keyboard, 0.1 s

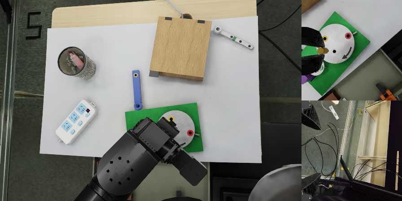R 560 670 323, -20 57 80, 97 0 24, 92. L -77 742 -23, 0 100 0, -68 0 -73, 15. Camera 865, -17 98 10, 99 17 0

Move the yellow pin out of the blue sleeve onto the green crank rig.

L> d1 f4 s1 x15
